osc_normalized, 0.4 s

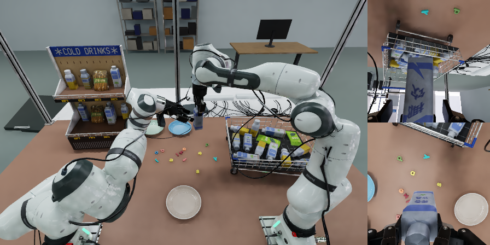R 452 -103 438, 0 0 -100, -98 -20 0, 49. L 444 -61 416, 16 -84 -51, 98 19 -1, 76. Camera -361 8 996, 79 -3 -61, -4 -100 0

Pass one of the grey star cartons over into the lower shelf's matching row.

[-0.001, 0.000, -0.002, 0.000, 0.000, 0.000, 0.80, 0.003, -0.008, -0.008, 0.000, 0.000, 0.000, -0.71]
